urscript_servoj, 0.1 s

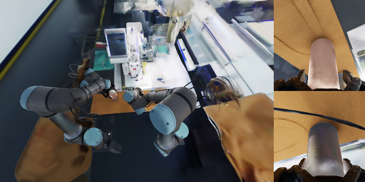R joints 125 -78 133 -168 -123 52, 408 -36 103, 58 -26 -77, 41 91 0, 87. L joints 79 -78 121 -117 -127 -245, 401 201 92, -32 -56 -77, 87 -50 0, 88. Camera -171 -9 1056, 52 -1 -85, -7 -100 -3
servoj([2.1801, -1.3633, 2.3298, -2.9367, -2.1554, 0.9115]) # right
rq_move(2) # right
servoj([1.3794, -1.3664, 2.1134, -2.0487, -2.2180, -4.2835]) # left
rq_move(0) # left

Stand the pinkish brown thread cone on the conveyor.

servoj([2.2338, -1.4646, 2.3169, -2.7899, -2.1757, 0.9707]) # right
rq_move(0) # right
servoj([1.4249, -1.3847, 2.0370, -1.9135, -2.2088, -4.2282]) # left
